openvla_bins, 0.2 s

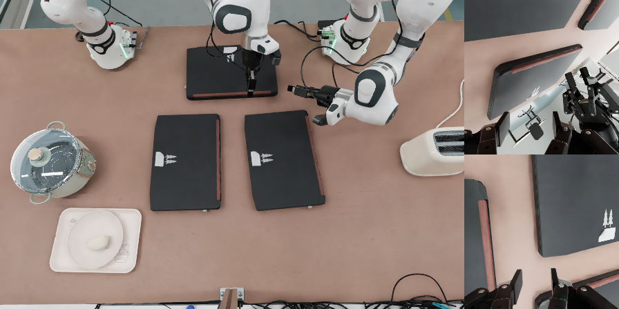R 68 -248 1076, -2 72 69, 5 69 -72, 39. L 234 -252 1048, -72 -36 59, -67 17 -72, 57. Camera 1052, -2 -34 -94

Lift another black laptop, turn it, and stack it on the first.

143 134 133 116 130 125 114 136 138 129 112 122 121 164
